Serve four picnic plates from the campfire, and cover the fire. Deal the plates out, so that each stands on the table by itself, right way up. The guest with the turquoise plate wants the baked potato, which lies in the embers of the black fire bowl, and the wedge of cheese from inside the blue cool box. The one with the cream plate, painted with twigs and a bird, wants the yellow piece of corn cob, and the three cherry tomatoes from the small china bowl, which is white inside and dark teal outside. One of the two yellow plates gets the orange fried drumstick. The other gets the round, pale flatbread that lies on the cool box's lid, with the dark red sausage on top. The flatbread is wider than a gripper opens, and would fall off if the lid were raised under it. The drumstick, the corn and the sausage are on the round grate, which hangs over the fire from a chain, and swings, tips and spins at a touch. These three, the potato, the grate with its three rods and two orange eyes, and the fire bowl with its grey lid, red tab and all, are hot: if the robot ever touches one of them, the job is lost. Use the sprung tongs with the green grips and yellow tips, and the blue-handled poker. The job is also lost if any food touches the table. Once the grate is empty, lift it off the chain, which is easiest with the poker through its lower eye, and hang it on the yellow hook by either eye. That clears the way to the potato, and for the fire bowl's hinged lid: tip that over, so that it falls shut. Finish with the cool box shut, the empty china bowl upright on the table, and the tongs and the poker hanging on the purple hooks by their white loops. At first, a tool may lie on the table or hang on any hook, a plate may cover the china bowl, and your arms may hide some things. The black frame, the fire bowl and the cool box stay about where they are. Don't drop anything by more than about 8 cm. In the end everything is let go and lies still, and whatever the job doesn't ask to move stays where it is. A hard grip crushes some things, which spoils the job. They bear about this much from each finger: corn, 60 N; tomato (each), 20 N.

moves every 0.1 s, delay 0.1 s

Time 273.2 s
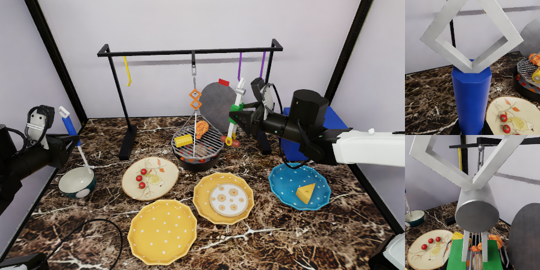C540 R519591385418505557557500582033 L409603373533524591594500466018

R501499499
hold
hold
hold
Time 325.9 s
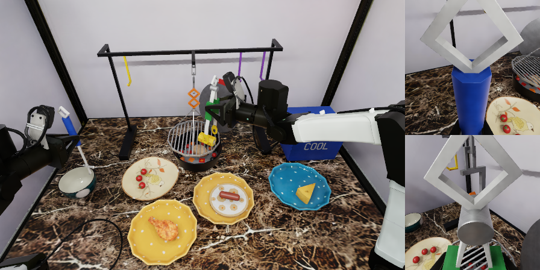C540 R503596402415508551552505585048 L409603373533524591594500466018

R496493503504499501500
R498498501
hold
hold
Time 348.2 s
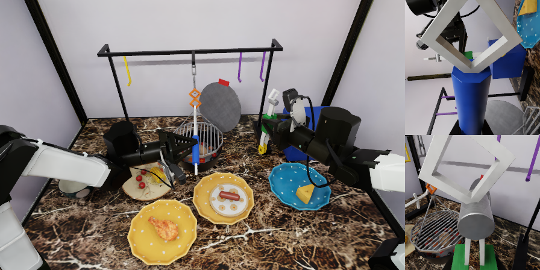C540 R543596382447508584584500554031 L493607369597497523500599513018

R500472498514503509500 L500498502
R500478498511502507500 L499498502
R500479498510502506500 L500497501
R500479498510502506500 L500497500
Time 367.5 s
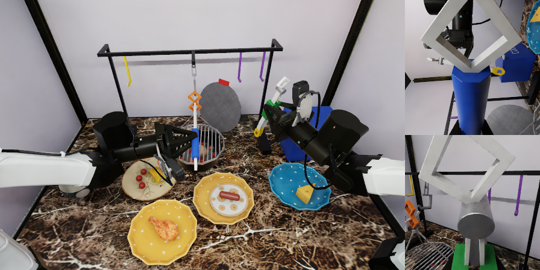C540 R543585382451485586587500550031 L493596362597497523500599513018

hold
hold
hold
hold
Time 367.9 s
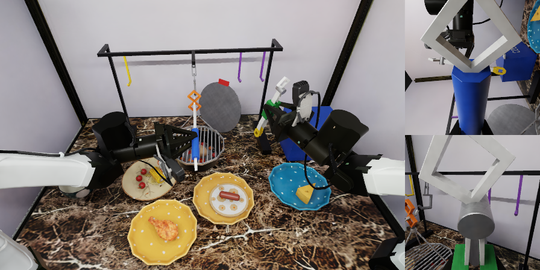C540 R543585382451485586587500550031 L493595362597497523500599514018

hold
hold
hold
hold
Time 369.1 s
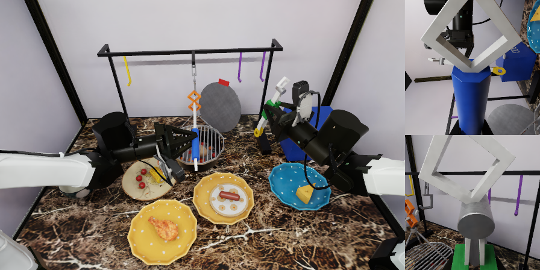C540 R543585382451485586587500550031 L493595362597497523500599514018

hold
hold
hold
hold
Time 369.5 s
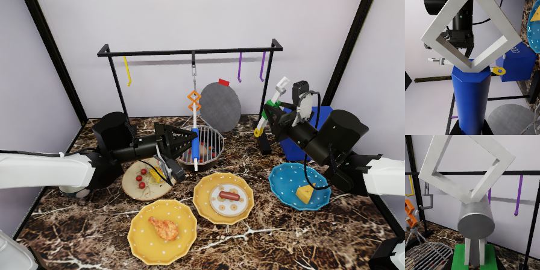C540 R543585382451485586587500550031 L493595362597497523500599514018

hold
hold
hold
hold
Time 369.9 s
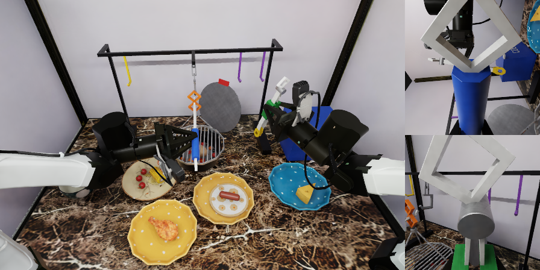C540 R543585382451485586587500550031 L493595362597497523500599514018

hold
hold
hold
hold
hold
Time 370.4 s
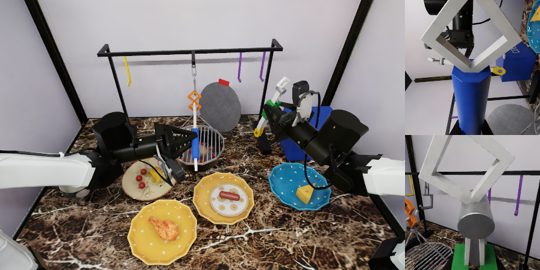C540 R543585382451485586587500550031 L493595362597497523500599514018

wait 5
L494500501
L488501501
L479501502
L472499502
L463495508
L460494510
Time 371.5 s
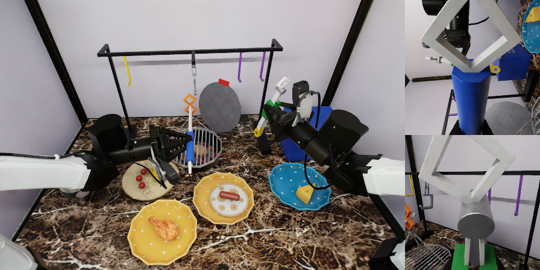C540 R543585382451485586587500550031 L489597362597498523499599512018

L458496511
L457498511
L457499509
L457497508501503500500
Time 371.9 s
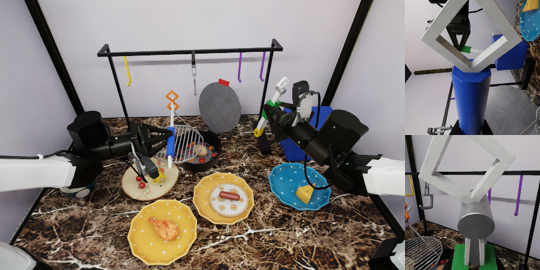C540 R543585382451485586587500550031 L476597367597498526499599512018

L457496507502503499500
L458496507502504499500
L458498506501504500500
L458500507500504500500
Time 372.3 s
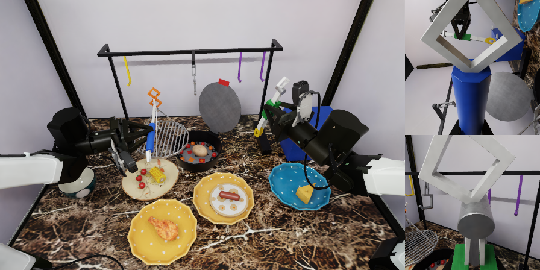C540 R543585382451485586587500550031 L462597371596497526499599513018

L458501507500504500500
L459502509500503500500
L472503506499503500500
L476504507498503500500
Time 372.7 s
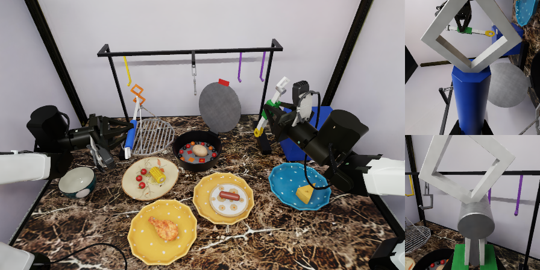C540 R543585382451485586587500550031 L449596374597497525500599515018

L478502507498503500500
L481501508
L480500513
L484498514
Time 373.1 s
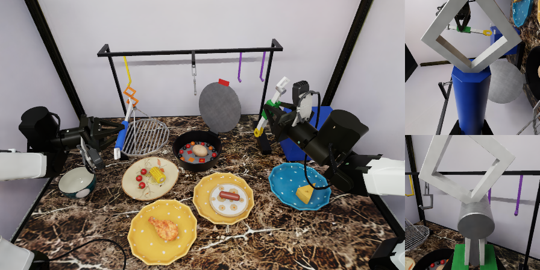C540 R543585382451485586587500550031 L444597374597497523500599514018

L487498514
L489499516
L493499516
L493499517
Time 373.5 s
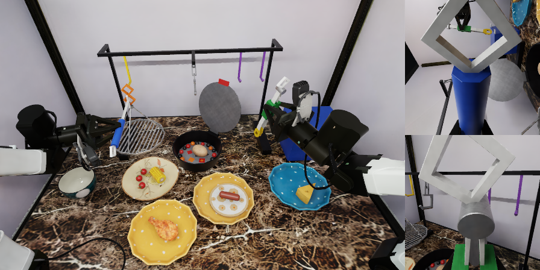C540 R543585382451485586587500550031 L441597376598497521500599515018

L493500516
L493501516498498500500
L494501517498498500500
L494501519498498500500
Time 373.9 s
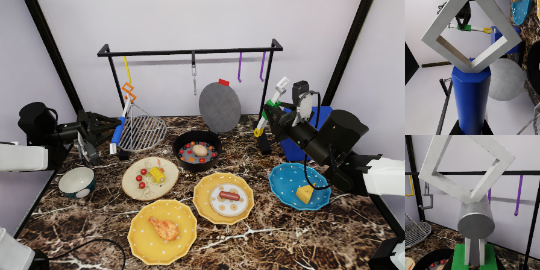C540 R543585382451485586587500550031 L441596378598497520500599516018

L494502517497497500500
L494503513497497500500
L494503511497497500500
L494503510497497499500
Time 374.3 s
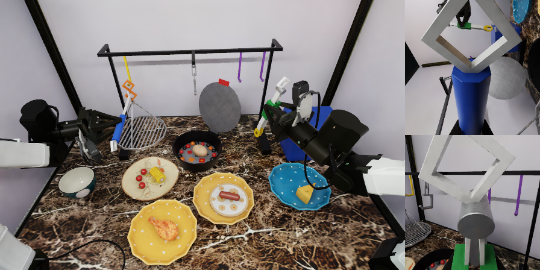C540 R543585382451485586587500550031 L441596380598497520500599516018

L494503510497497499500
L494503510497497499500
L495502509497498500500
L496500507
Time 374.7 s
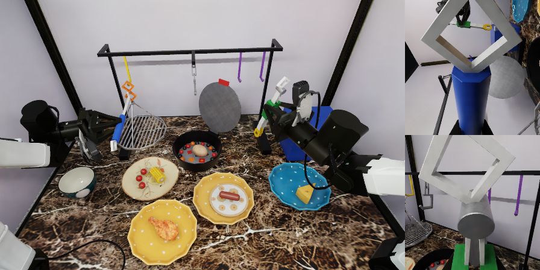C540 R543585382451485586587500550031 L440597381598497521500599515018

L498499505
L499501502
L500502501
L500502501
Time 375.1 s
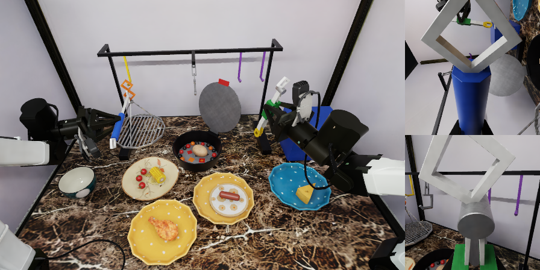C540 R543585382451485586587500550031 L439596383598497522500599514018

L500502501
hold
hold
hold
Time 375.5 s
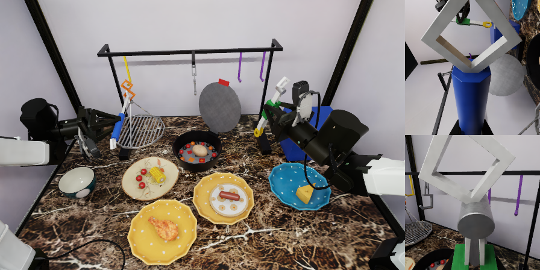C540 R543585382451485586587500550031 L439597383598497522500599515018

hold
hold
hold
hold
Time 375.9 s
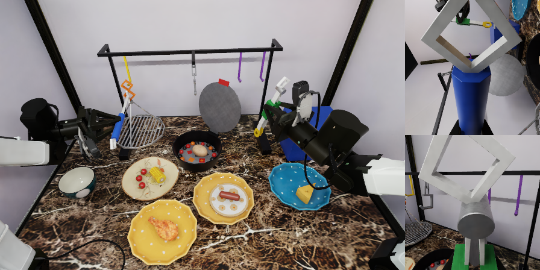C540 R543585382451485586587500550031 L439597383598497522500599515018

hold
hold
hold
hold
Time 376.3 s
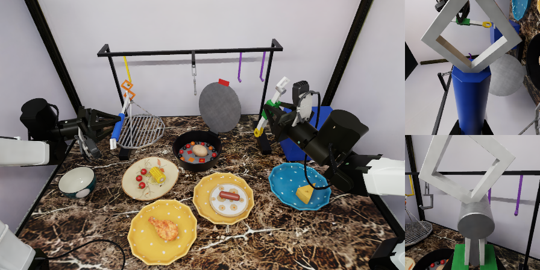C540 R543585382451485586587500550031 L439597383598497522500599515018

hold
hold
hold
hold
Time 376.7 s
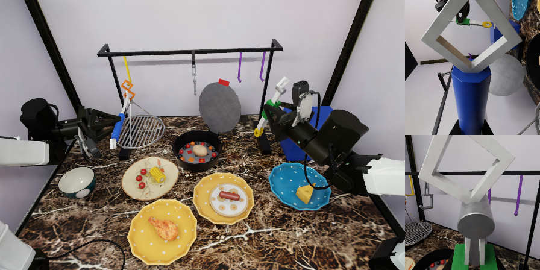C540 R543585382451485586587500550031 L439597383598497522500599515018

hold
hold
hold
hold
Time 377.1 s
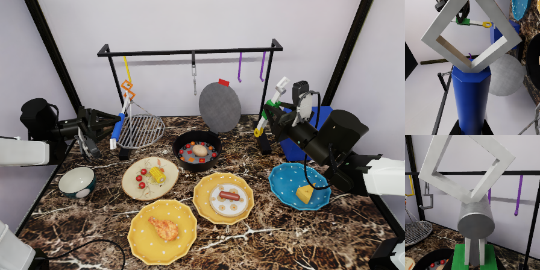C540 R543585382451485586587500550031 L439597383598497522500599515018

hold
hold
hold
L500497497504501500500
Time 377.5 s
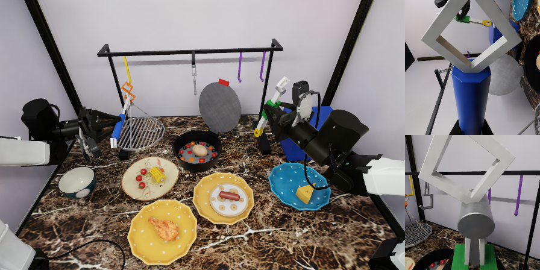C540 R543585382451485586587500550031 L439598384597497523500600509018

L501495495506501501500
L501495495507501501500
L501496495506501501500
L501496495505501501500
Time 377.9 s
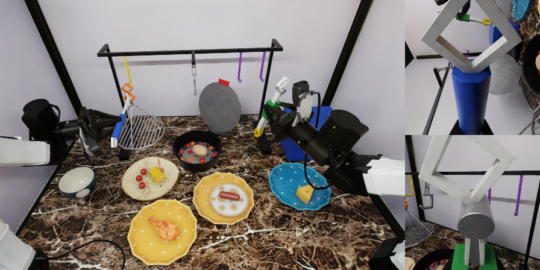C540 R543585382451485586587500550031 L439598384597497524501600509018

L501496496505501501500
L501497496504501501500
L501497496
L501497496
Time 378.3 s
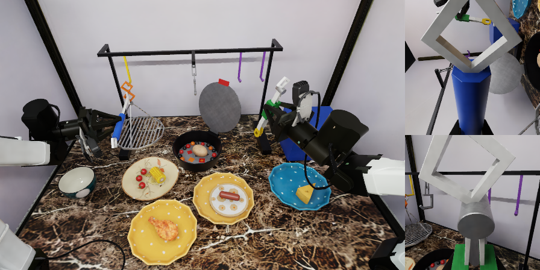C540 R543585382451485586587500550031 L439598384597497524500599512018

L501498496
L500500497
L500500497
L500500498
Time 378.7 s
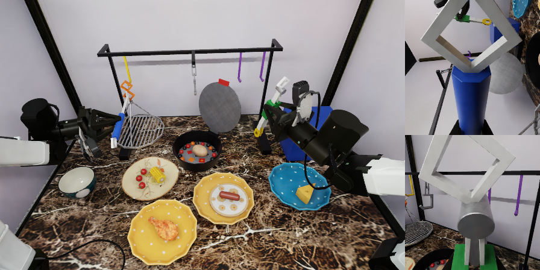C540 R543585382451485586587500550031 L439597383597497523500599513018

hold
hold
L500502501
L500502501
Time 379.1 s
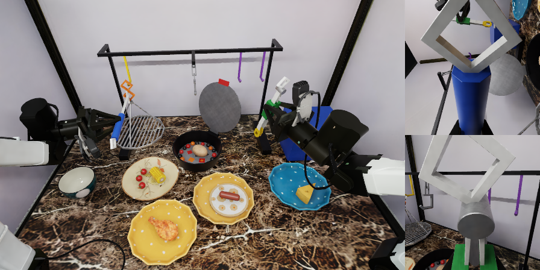C540 R543585382451485586587500550031 L439597383597497522500599514018

L500502501
L500502502
L500501502
L500501502
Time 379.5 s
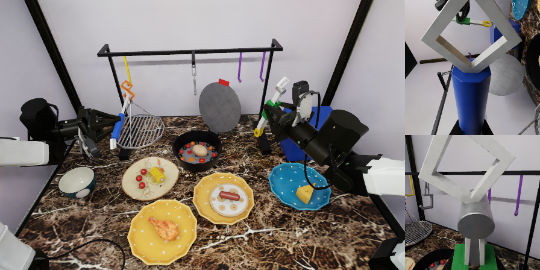C540 R543585382450485586587500550031 L439597383597497522500599514018

L499501502
L499501502
L499501502
hold
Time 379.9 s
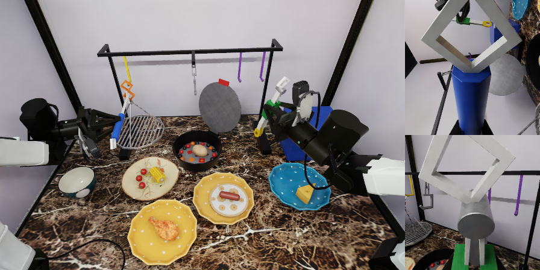C540 R543585382450485586587500550031 L439597383597497522500599514018

hold
hold
hold
hold
